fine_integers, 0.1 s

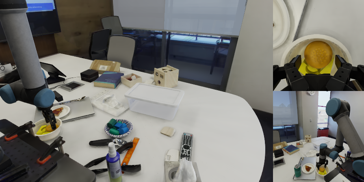R 348 168 60, 0 0 -100, -26 -96 0, 73. Camera -69 -619 641, 76 46 -46, 51 -86 -2
34795,16784,6009,31115,-4170,31,7319

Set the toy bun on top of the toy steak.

34890,16710,5088,31169,-3767,40,7288
